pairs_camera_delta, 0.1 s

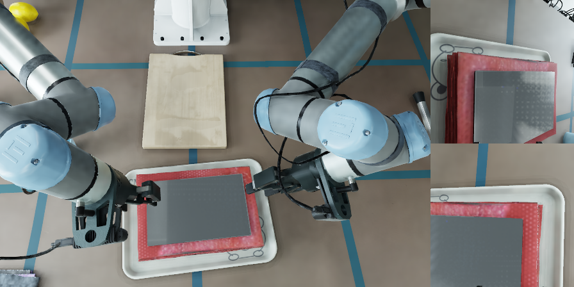R -162 129 650, 22 37 90, -97 19 15, 66. L 95 102 663, -67 37 64, -73 -20 -66, 61. Camera 799, 5 -41 -91

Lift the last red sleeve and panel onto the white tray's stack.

R: position x=-2 y=+1 z=-1 rotation rx=-0.1 ry=+0.0 rz=+0.1 grip=-1 | L: position x=+4 y=+1 z=+0 rotation rx=+0.0 ry=+0.1 rz=-0.2 grip=-1
